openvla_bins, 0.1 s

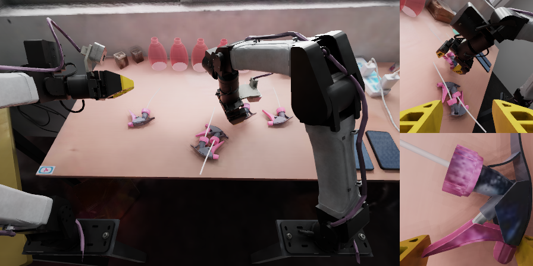R 112 -76 699, 19 46 87, 30 81 -50, 71. L -185 -126 517, 95 -12 30, 31 9 -95, 42. Camera 558, 0 -59 -81

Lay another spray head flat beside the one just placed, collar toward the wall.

128 128 128 128 128 128 82 128 128 128 128 128 128 112
